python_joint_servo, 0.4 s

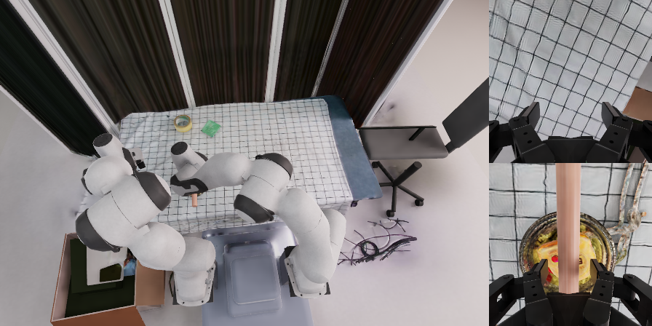R joints 62 34 -10 -106 8 139 -1, 391 257 67, 0 0 -100, 6 -100 0, 52. L joints -7 -4 42 -144 5 141 51, 380 509 162, 0 0 -100, -91 -41 0, 74. Camera -183 29 1250, 50 -2 -87, -6 -100 -1
right.servo_j([1.074, 0.589, -0.169, -1.857, 0.141, 2.430, -0.016])
right.gripper.move(0.052)
left.servo_j([-0.124, -0.076, 0.730, -2.513, 0.087, 2.455, 0.899])
left.gripper.move(0.074)

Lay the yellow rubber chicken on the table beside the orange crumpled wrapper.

right.servo_j([1.077, 0.550, -0.175, -1.855, 0.131, 2.389, -0.009])
left.gripper.move(0.075)
